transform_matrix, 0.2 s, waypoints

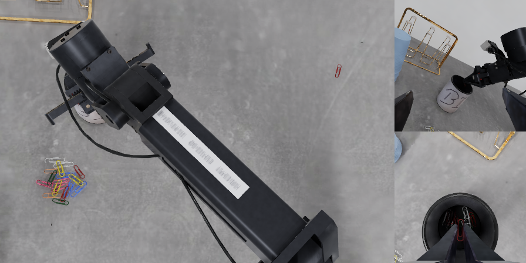R 441 108 116, 43 31 -85, 59 -80 0, 6. L 220 254 220, 96 -25 -10, -15 -81 56, 88. Camera 154 -3 868, 27 -6 -96, 0 -100 6
right matrix: 0.682 0.593 0.428 0.441 0.505 -0.805 0.312 0.108 0.530 0.004 -0.848 0.116; gripper: 0.006
left matrix: 0.220 -0.153 0.964 0.220 0.527 -0.813 -0.249 0.254 0.821 0.562 -0.098 0.220; gripper: 0.088

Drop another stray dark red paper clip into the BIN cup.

right gripper: 0.000
left matrix: 0.220 -0.153 0.963 0.220 0.527 -0.813 -0.250 0.254 0.821 0.562 -0.098 0.220
